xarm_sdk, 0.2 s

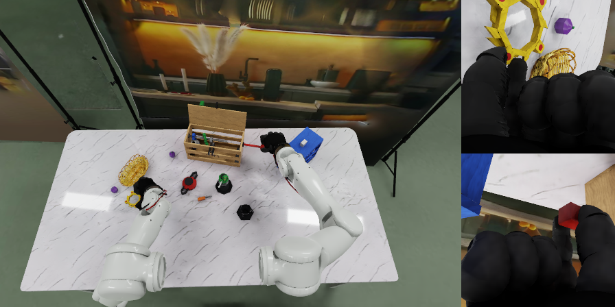R 587 -228 138, 15 63 -76, -97 23 0, 16, tips 4 -132 190, 6 -170 191, 10 -130 121, 20 -128 110, 29 -125 98. L 395 346 46, -23 43 -88, 90 44 -2, 8, tips -32 147 180, -33 175 180, -16 137 116, -2 136 108, 9 134 100. Camera -108 -41 1298, 50 -2 -87, -4 -100 0
right.set_servo_cartesian([587.3, -228.2, 137.8, -180.0, 40.2, -103.3])
right.set_gripper_position(148)
right.move_thumb(4.3, -131.8, 189.6)
right.move_index(6.4, -169.8, 191.0)
right.move_middle(10.1, -129.8, 121.1)
right.move_ring(20.2, -127.7, 110.4)
right.move_little(28.8, -125.0, 97.9)
left.set_servo_cartesian([395.4, 345.8, 46.2, -178.8, -28.9, 115.3])
left.set_gripper_position(70)
left.move_thumb(-32.4, 147.0, 179.7)
left.move_index(-32.6, 175.4, 180.3)
left.move_middle(-16.1, 136.5, 116.2)
left.move_ring(-1.9, 136.2, 108.0)
left.move_little(9.5, 133.9, 100.1)

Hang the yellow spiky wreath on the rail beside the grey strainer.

right.set_servo_cartesian([587.4, -228.2, 137.9, -179.9, 40.1, -103.3])
right.set_gripper_position(0)
right.move_thumb(4.2, -132.1, 189.5)
left.set_servo_cartesian([415.6, 309.3, 68.8, -177.9, -21.7, 114.5])
left.set_gripper_position(0)
left.move_index(-32.7, 175.5, 180.3)
